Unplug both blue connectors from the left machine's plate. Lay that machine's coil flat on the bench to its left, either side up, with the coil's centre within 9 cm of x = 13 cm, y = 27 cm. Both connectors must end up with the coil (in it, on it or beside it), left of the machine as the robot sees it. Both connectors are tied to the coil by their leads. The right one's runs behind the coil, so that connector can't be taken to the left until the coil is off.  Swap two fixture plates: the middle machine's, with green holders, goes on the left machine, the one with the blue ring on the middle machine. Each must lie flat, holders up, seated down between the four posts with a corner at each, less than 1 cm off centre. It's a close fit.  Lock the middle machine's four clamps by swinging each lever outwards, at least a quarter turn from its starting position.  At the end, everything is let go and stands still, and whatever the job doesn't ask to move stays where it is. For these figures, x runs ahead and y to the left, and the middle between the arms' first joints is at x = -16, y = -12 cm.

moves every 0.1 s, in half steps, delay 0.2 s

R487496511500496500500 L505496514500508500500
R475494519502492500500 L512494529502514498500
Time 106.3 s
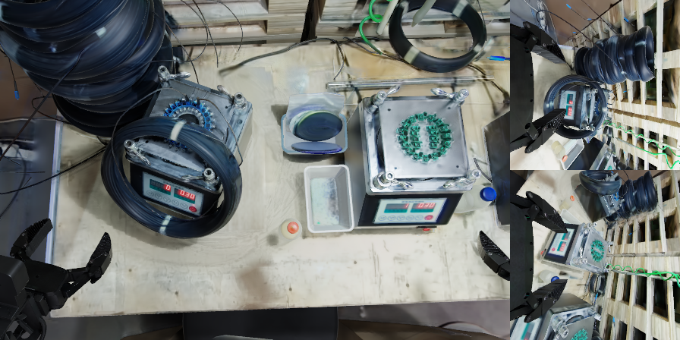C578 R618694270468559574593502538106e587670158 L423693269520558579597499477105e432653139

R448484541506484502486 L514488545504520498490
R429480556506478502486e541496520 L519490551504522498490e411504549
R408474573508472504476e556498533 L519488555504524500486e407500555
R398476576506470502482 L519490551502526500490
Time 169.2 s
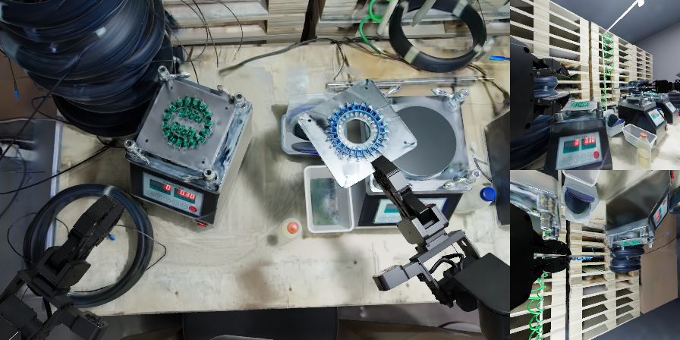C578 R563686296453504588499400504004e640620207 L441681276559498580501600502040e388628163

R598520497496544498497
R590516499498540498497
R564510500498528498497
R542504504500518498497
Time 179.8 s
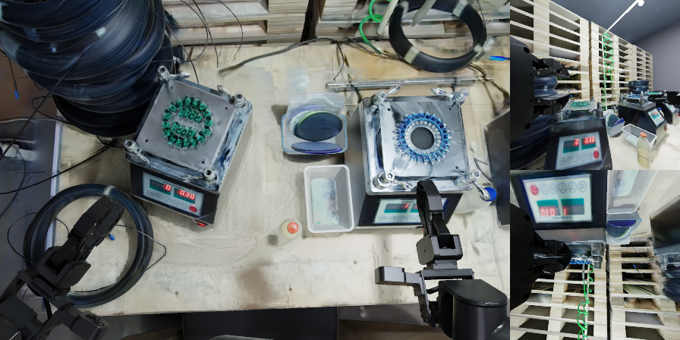C578 R591708290497518598499402518003e638631208 L441681276559498580501600501040e388628163

R478494493e495520490
R479494483e497514488
R472494471502500506500
R468494470
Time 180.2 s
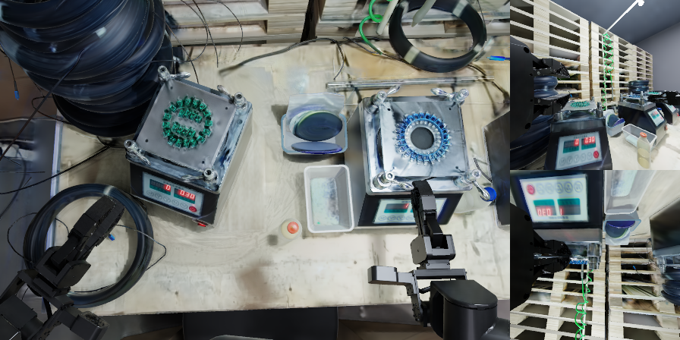C578 R588708289498518598497402518003e637634208 L441681276559498580501600501040e388628163

R460500468
R450500469
R441502477
R439500485
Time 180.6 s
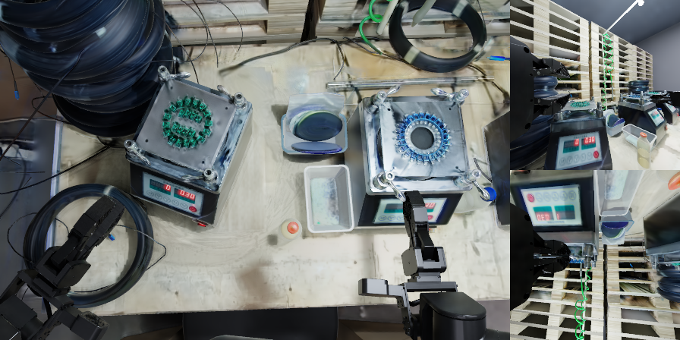C578 R582707284498517599498401517003e636638207 L441681276559498580501600501040e388628163

R448498493
R456498498
R476498501
R490496501
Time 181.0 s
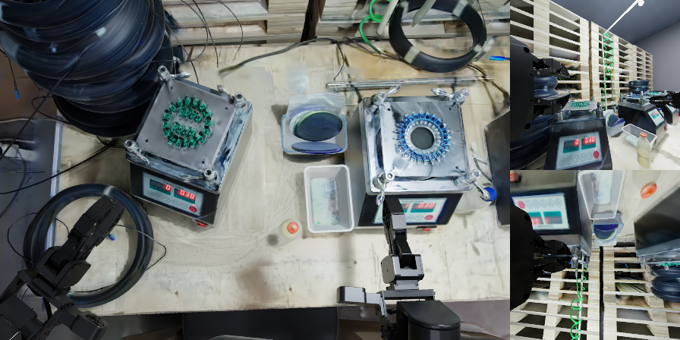C578 R572708281498518598499402518003e632647207 L441681276559498580501600501040e388628163

R498496502
R498496502
R498496502
R498496502
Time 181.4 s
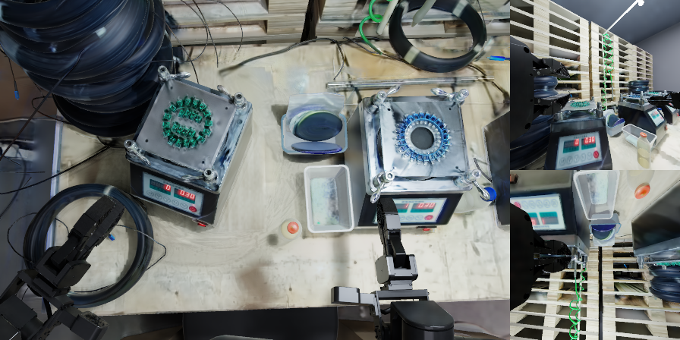C578 R570708281498518598499402518003e631650207 L441681276559498580501600501040e388628163

R498496502
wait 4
R514490501502500500500
R528480502504500500500
R558460507510500499500
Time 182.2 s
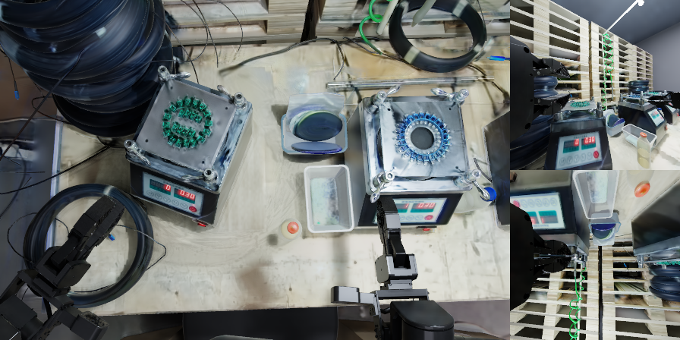C578 R570707281498517599500401517003e632648207 L441681276559498580501600501040e388628163

R575448512512500499500
R571456552502500498500
R553466589492500498500
R533466624490500499500
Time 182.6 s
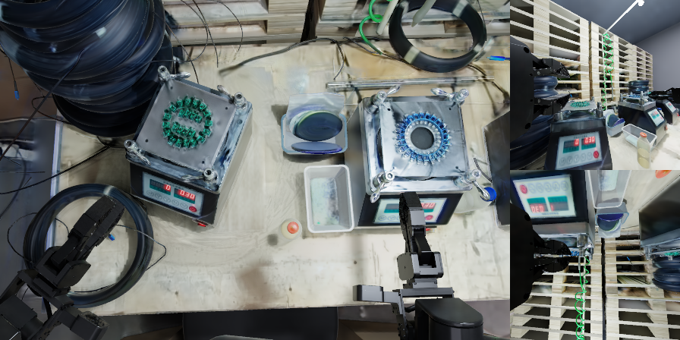C578 R581700284497512599500401512003e636637207 L441681276559498580501600501040e388628163

R522474637488500499500
R518480637478500499500
R517482631470500498500
R515478625464500498500
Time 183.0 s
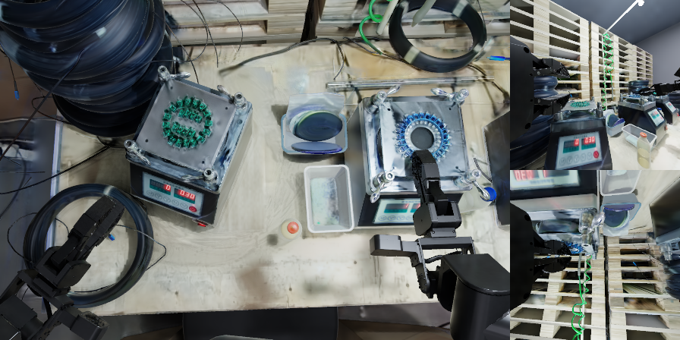C578 R586698306497526597500403526003e639628210 L441681276559498580501600501040e388628163

R510480582478502499500
R508478580476502499500
R505500550476500499500
R510478582478500499500e484534535
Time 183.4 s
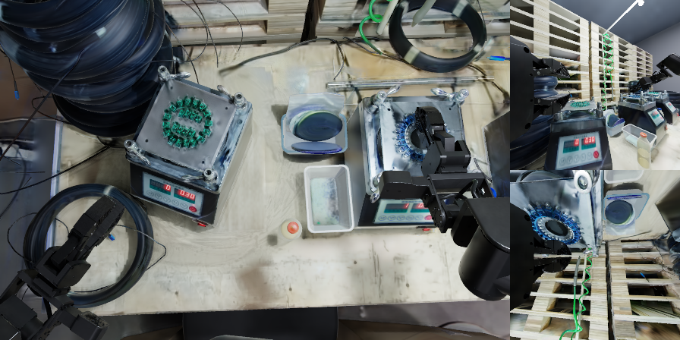C578 R588698325497549587499413549003e638627216 L441681276559498580501600501040e388628163

R507500552476500499500e485534527
R512490581470504500500
R506528574456502498500
R505528584462502500500
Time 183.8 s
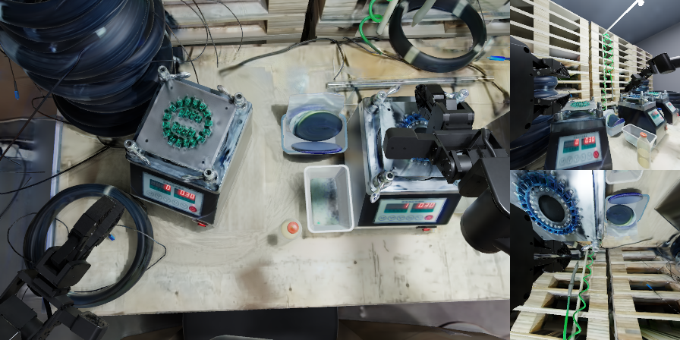C578 R589698337498566575498425566003e635633223 L441681276559498580501600501040e388628163

R501556546468500500500
R501566524476502499500
R490556507484502499500
R482532503490500499500
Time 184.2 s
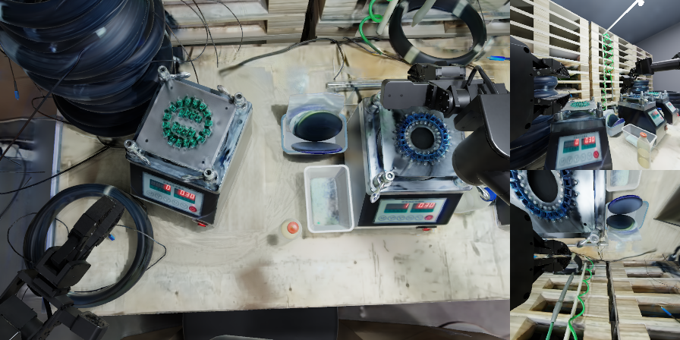C578 R589707348498583555497444583003e626640237 L441681276559498580501600501040e388628163

R476512501
R478504501
R480502509
R477502517
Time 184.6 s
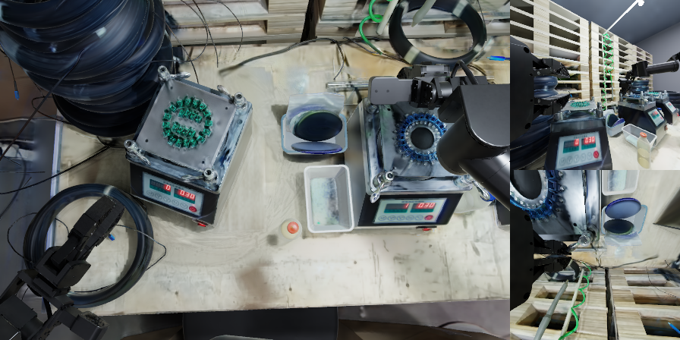C578 R586712349499587550497450586003e622643242 L441681276559498580501600501040e388628163

R469502524
R461500526
R449500521e463524526
R441500513e461526524
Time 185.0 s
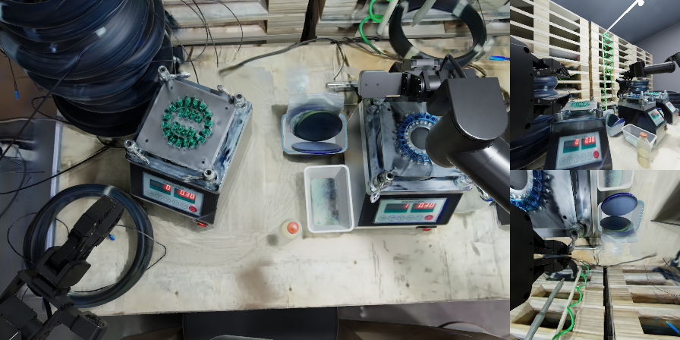C578 R581713352499587550497450587003e618645246 L441681276559498580501600501040e388628163

R438504503
R440506497
R450504497
R456502496
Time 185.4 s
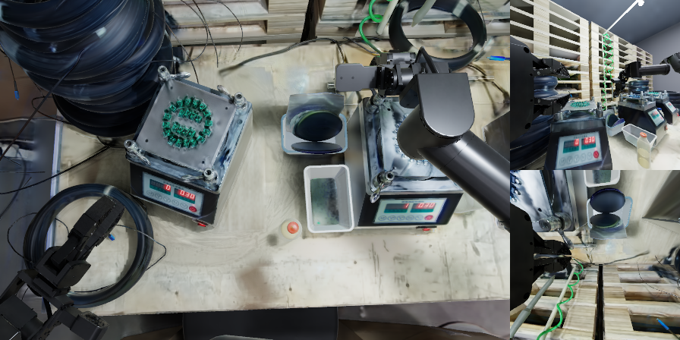C578 R570712355499586550497450586003e611648251 L441681276559498580501600501040e388628163

R494500496
R526502495
R572502492
R595504487
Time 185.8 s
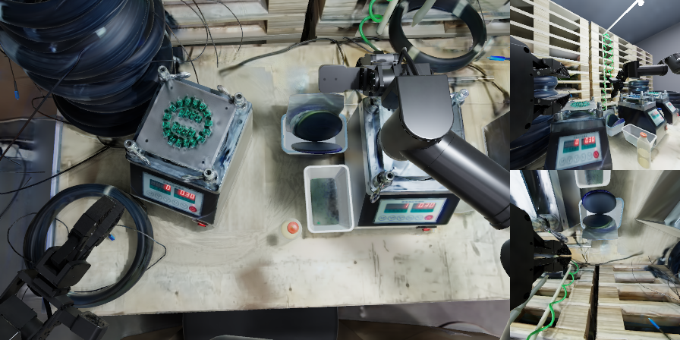C578 R564712354499586550497450586003e609649252 L441681276559498580501600501040e388628163

R603502480
R595502473
R580504468
R574504466e539490450
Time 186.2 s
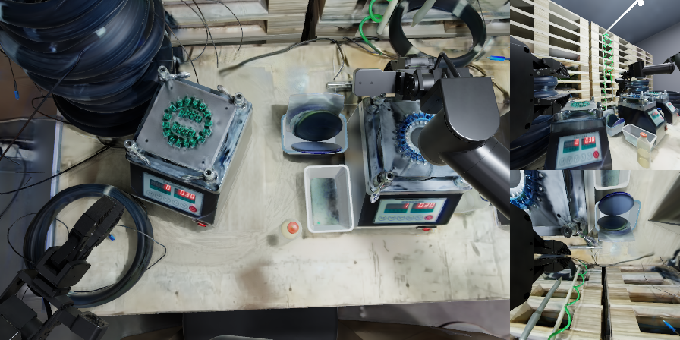C578 R581712352499586550497450586003e618646245 L441681276559498580501600501040e388628163

R555504475e526496463
R541504486
R532502494
R534502498
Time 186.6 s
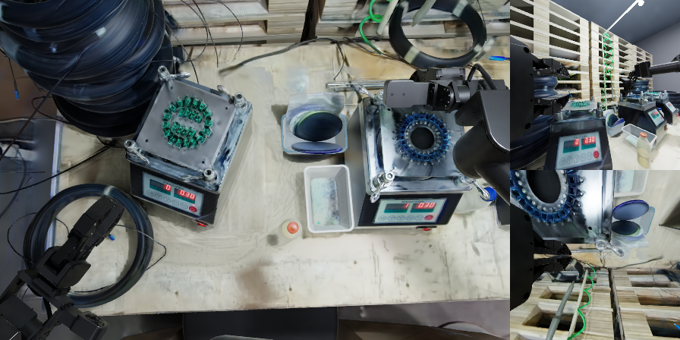C578 R593712347499586550497450586003e625644237 L441681276559498580501600501040e388628163

R527504509
R521504517
R525502527
R528500531
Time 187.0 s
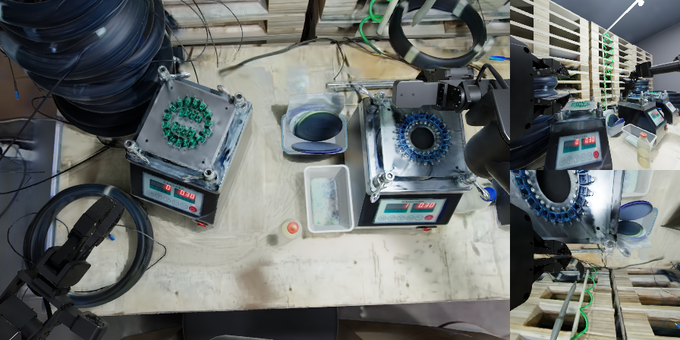C578 R597712348498586550496450586003e626643236 L441681276559498580501600501040e388628163

R540500532
R550500531
R561500521
R563500513
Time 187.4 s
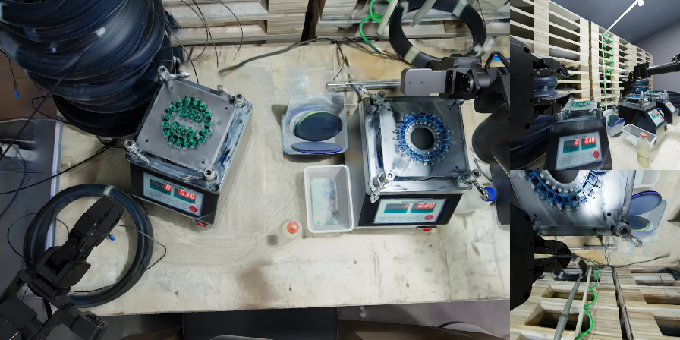C578 R602713353498587550496450587003e624643239 L441681276559498580501600501040e388628163

R556500505
R552498501
R530498500
R516498501
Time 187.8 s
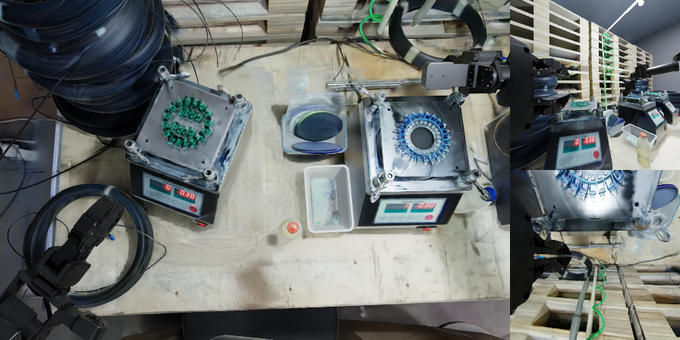C578 R612713356498587550497450587003e624641240 L441681276559498580501600501040e388628163

R504498500
hold
hold
R504500500
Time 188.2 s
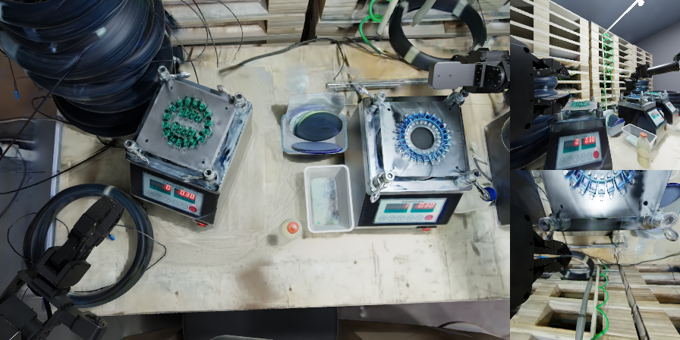C578 R614713356499587550497450587003e625641240 L441681276559498580501600501040e388628163

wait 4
R498484500
R494468498
R494436500502500500510
R496412502502500500510
R506398504502500500527
R510398503502500502522
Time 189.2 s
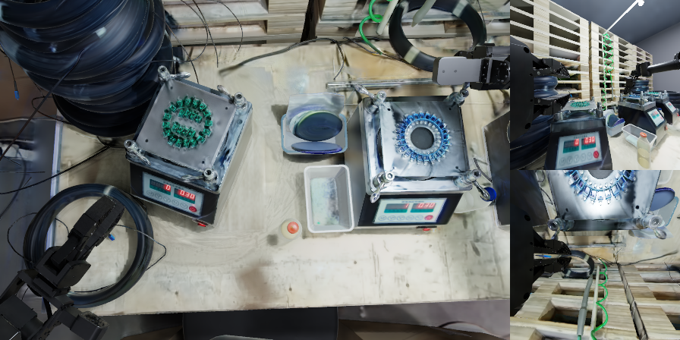C578 R614705355499587549497451587007e626638239 L441681276559498580501600501040e388628163

R512422501502500500524
R506442504502500500515
R500472502500498500509
R498488502
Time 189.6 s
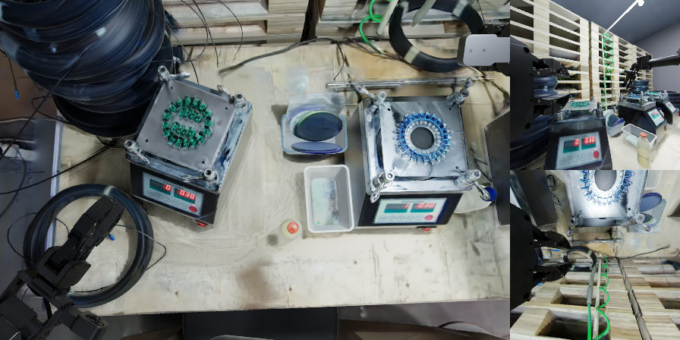C578 R616688355499587550498450587034e629633238 L441681276559498580501600501040e388628163

Re498510498
hold
R496502500
R496502500
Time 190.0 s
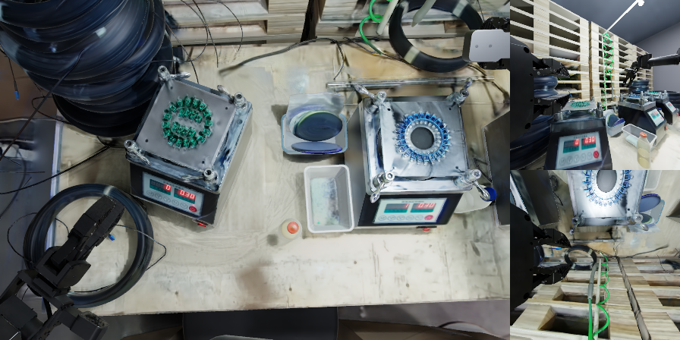C578 R617686355499587550497450587040e629632238 L441681276559498580501600501040e388628163

hold
hold
hold
hold
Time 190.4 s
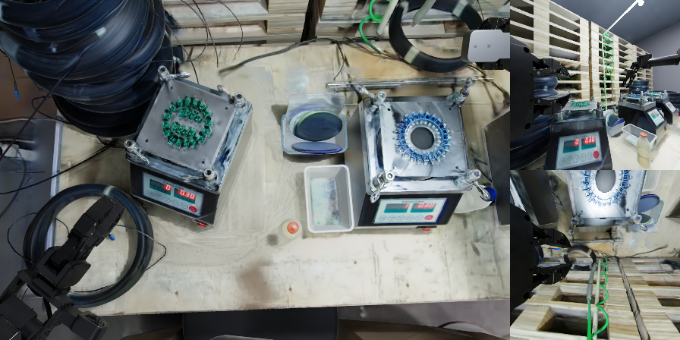C578 R616686355498587550497450587040e629633238 L441681276559498580501600501040e388628163

hold
hold
hold
hold
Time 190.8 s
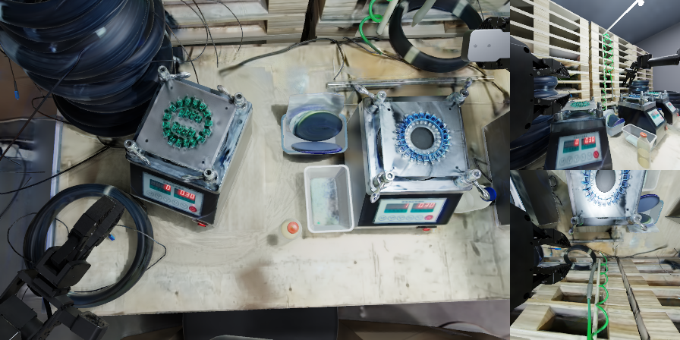C578 R616686355498587550497450587040e628633238 L441681276559498580501600501040e388628163

hold
hold
hold
hold
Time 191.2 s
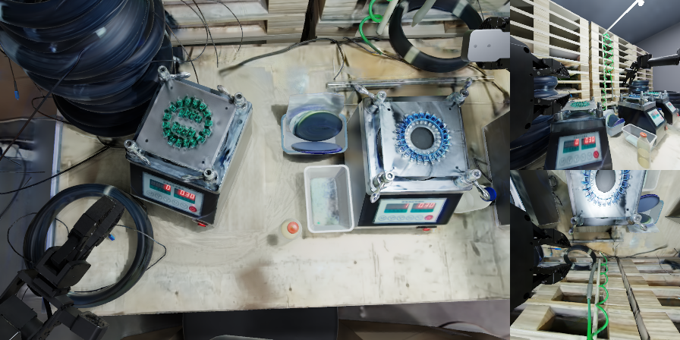C578 R616686355498587550497450587040e628633238 L441681276559498580501600501040e388628163

hold
hold
hold
hold
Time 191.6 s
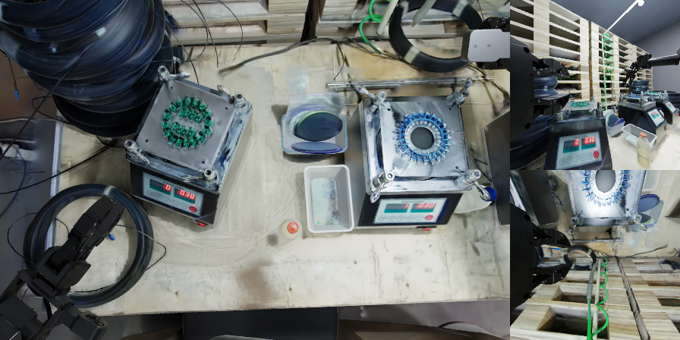C578 R616686355498587550497450587040e628633238 L441681276559498580501600501040e388628163

hold
hold
hold
hold
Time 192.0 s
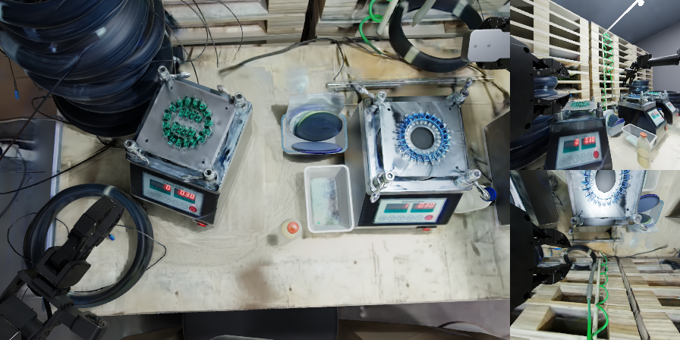C578 R616686355498587550497450587040e628633238 L441681276559498580501600501040e388628163

done
